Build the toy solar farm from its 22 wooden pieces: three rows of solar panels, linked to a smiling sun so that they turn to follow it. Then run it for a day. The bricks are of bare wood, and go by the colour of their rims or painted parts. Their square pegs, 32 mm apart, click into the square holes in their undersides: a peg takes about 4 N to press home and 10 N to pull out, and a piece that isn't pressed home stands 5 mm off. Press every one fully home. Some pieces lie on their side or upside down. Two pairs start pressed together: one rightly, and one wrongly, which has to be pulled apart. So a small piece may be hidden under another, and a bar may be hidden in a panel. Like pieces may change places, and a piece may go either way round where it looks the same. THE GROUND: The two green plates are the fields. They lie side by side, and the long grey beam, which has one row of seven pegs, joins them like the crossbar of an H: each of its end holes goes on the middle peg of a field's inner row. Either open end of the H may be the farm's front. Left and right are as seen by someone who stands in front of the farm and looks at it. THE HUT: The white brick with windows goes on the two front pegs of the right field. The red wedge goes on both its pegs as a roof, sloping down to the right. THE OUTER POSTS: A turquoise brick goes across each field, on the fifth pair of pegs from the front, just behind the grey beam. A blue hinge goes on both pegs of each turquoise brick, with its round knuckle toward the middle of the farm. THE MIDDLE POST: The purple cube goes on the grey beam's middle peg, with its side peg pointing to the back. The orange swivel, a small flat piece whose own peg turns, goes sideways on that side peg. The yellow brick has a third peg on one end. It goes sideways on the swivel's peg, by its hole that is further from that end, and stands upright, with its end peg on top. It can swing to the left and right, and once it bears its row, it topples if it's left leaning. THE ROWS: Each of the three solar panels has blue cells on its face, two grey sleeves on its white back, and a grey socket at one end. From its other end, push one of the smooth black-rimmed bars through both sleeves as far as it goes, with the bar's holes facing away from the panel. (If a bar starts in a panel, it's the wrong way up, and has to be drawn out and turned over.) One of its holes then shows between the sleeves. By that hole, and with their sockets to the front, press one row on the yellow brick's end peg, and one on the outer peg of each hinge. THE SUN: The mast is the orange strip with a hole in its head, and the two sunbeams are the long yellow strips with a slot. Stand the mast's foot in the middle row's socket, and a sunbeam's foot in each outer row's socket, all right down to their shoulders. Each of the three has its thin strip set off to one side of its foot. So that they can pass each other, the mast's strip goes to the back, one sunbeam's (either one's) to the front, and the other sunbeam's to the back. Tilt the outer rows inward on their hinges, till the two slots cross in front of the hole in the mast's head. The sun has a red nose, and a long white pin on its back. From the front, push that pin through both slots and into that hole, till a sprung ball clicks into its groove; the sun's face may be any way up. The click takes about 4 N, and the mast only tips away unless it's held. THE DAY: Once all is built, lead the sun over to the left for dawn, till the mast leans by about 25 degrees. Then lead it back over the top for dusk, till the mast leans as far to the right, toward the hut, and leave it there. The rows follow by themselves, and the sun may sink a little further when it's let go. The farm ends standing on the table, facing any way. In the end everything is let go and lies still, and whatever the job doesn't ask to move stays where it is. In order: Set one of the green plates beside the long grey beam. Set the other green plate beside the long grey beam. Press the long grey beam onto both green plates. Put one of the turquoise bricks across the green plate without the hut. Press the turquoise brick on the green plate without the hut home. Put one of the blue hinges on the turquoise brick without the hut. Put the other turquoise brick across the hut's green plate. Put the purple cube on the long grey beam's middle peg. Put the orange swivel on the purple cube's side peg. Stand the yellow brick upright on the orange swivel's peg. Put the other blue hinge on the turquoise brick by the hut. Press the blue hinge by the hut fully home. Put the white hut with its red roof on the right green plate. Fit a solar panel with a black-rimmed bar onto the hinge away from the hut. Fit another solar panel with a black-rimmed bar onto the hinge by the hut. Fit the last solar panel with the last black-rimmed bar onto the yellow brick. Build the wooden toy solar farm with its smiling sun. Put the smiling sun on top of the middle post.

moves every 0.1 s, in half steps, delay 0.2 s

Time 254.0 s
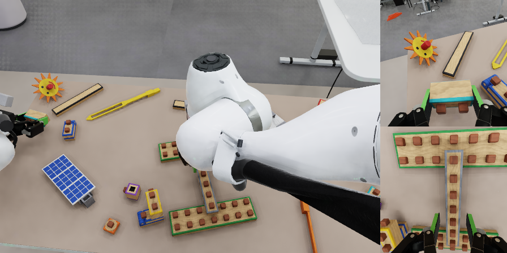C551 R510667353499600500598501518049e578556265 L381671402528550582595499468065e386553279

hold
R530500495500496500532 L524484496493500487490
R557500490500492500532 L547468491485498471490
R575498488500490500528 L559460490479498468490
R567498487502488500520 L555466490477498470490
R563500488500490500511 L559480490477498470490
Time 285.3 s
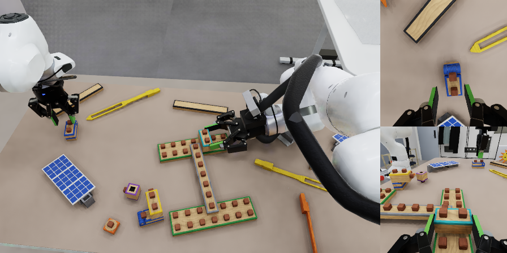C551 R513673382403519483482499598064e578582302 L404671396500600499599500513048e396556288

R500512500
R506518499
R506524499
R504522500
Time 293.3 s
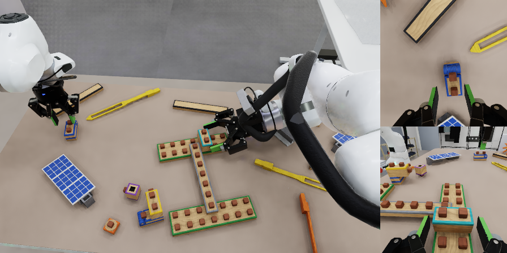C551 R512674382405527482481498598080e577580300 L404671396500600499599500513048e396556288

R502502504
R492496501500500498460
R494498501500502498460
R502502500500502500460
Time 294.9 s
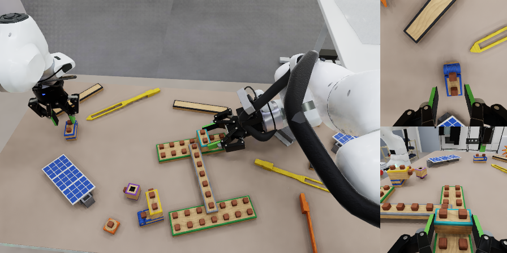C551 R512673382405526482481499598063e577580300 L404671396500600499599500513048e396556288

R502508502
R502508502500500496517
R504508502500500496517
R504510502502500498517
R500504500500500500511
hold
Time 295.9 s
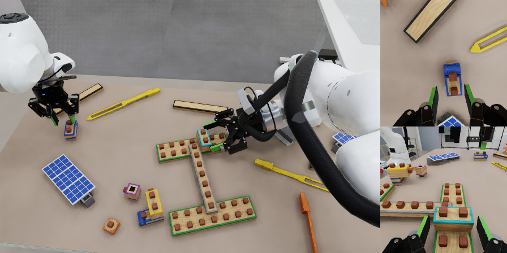C551 R512674382406527482481499598080e577580300 L404671396500600499599500513048e396556288

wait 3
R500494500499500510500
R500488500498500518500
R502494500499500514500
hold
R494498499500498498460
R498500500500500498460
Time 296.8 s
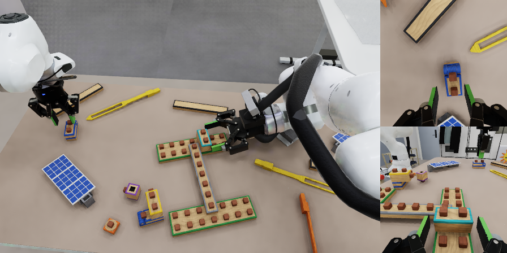C551 R513673382403518482481498598080e579582303 L404671396500600499599500513048e396556288

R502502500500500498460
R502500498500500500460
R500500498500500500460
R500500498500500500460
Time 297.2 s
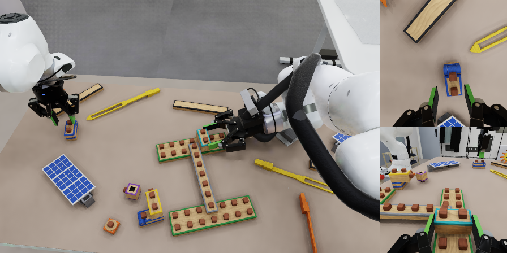C551 R512673382404519482481498598063e579582302 L404671396500600499599500513048e396556288

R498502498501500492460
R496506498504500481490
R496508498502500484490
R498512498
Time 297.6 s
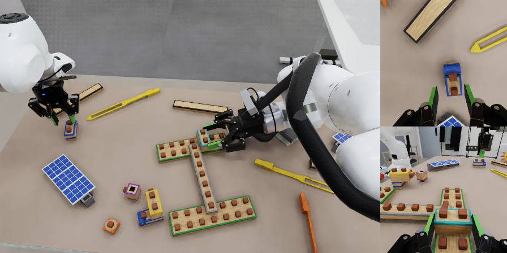C551 R512673382404522482481498598063e578581302 L404671396500600499599500513048e396556288

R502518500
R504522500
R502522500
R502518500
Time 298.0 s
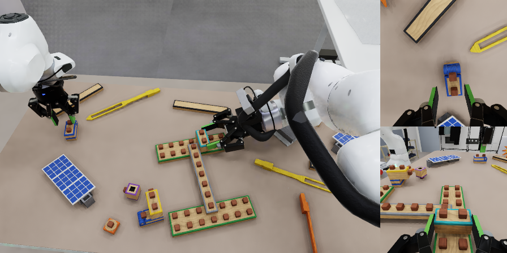C551 R511673382405526482481498598063e577580300 L404671396500600499599500513048e396556288

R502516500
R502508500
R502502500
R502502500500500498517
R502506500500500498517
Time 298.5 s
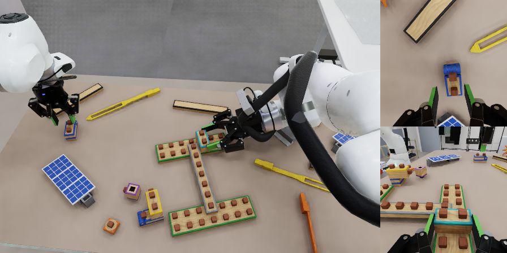C551 R511674382405526482481498598063e577580300 L404671396500600499599500513048e396556288

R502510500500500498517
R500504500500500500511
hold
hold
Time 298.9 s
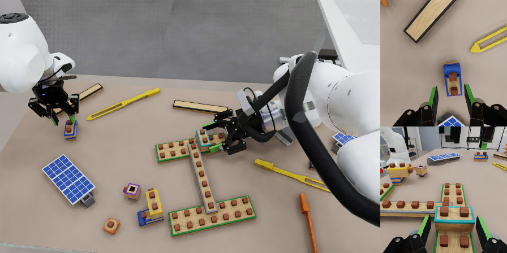C551 R512674381405527482481499598079e577580300 L404671396500600499599500513048e396556288

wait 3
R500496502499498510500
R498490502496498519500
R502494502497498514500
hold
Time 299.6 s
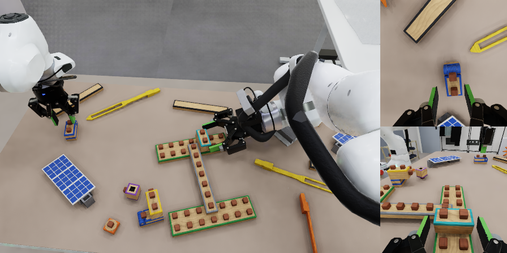C551 R511673382404523481480498598080e578581301 L404671396500600499599500513048e396556288

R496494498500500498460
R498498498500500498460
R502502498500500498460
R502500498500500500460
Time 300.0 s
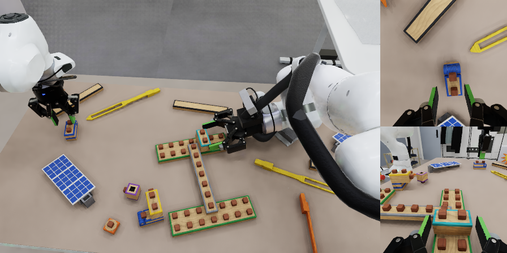C551 R511673382404519481480498598072e579583303 L404671396500600499599500513048e396556288

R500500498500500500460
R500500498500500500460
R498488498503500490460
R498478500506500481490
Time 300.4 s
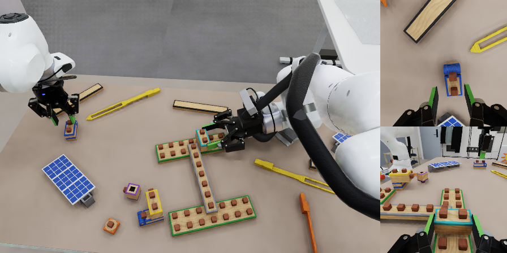C551 R512673382404519481480498598063e579582302 L404671396500600499599500513048e396556288

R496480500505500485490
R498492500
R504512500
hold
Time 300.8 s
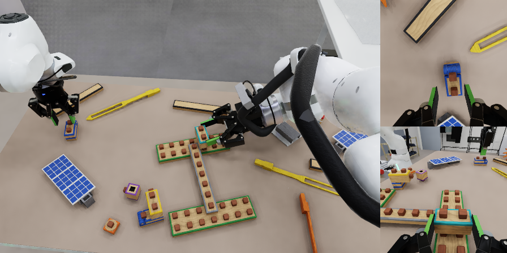C551 R511669382406528481480497598063e578577298 L404671396500600499599500513048e396556288

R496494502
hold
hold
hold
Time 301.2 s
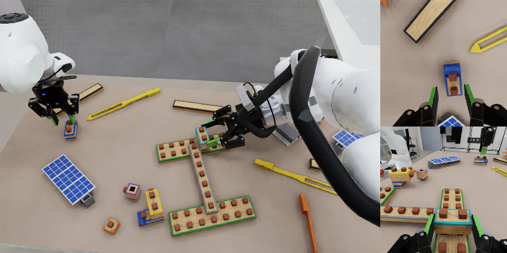C551 R511670382406527481480497598063e578578299 L404671396500600499599500513048e396556288

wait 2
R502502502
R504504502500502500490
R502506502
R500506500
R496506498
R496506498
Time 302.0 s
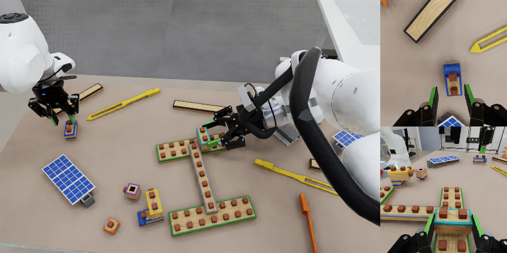C551 R512671382405527482481497598063e578578299 L404671396500600499599500513048e396556288

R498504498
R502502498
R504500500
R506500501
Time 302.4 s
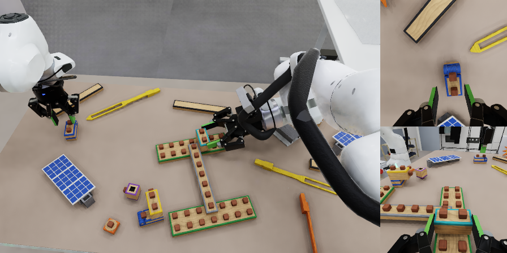C551 R511672382405527482481497598063e578579299 L404671396500600499599500513048e396556288

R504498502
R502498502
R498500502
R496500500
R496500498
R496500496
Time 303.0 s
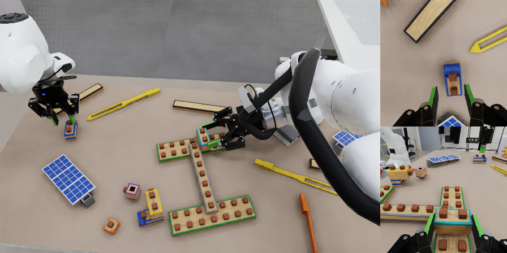C551 R512672382405527482481497598063e578579299 L404671396500600499599500513048e396556288

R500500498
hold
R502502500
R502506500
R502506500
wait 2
